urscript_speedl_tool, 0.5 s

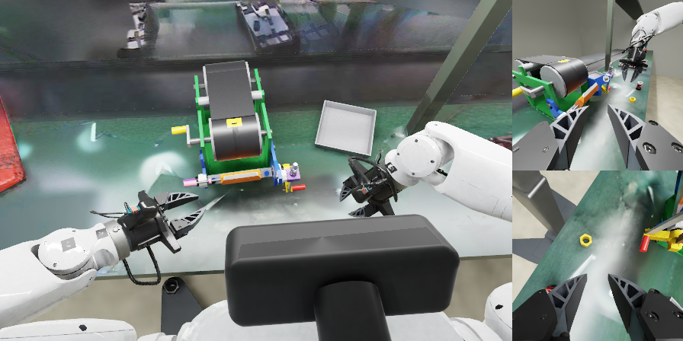R 229 786 363, -38 92 -1, -50 -19 84, 35. L -125 691 317, 76 32 56, 59 0 -81, 39. Camera 872, 0 87 50, 100 0 0

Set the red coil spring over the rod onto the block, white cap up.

speedl(in_tool([-0.085, -0.146, -0.053, 0.36, -0.26, -0.02]), a=5) # right
rq_move(154) # right
speedl(in_tool([0.000, 0.000, 0.000, 0.00, 0.00, 0.00]), a=5) # left
rq_move(141) # left
